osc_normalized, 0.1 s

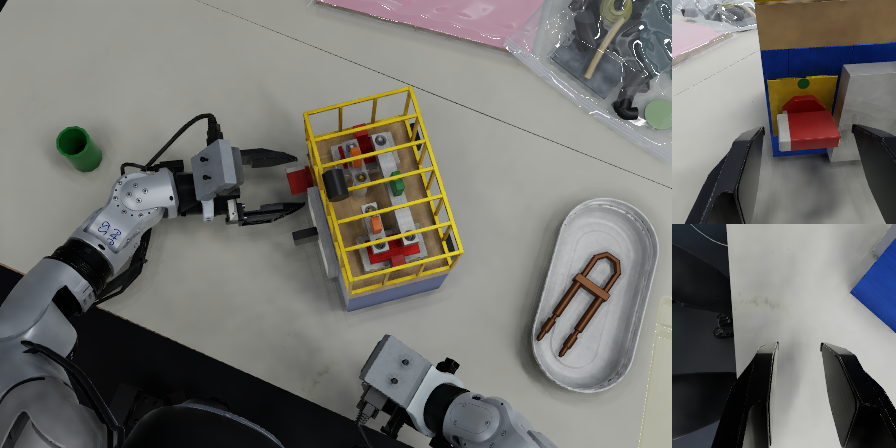R 178 -69 62, 11 66 -74, 99 -17 0, 24. L 347 99 50, 51 -84 -19, -85 -52 1, 51. Camera 101 -53 940, 24 9 -97, 37 -93 0

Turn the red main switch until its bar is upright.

[0.000, 0.000, 0.000, 0.000, 0.000, 0.000, 0.38, 0.000, 0.000, 0.000, 0.000, 0.000, 0.000, 0.45]
